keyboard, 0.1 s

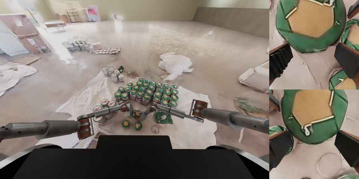R 84 873 365, -30 94 17, 50 0 86, 72. L -5 882 383, 42 91 3, 8 -1 -100, 72. Base. Camera 964, 0 75 67, 100 -1 0

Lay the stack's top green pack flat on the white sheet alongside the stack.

R> x21 L> a1 w1 x20
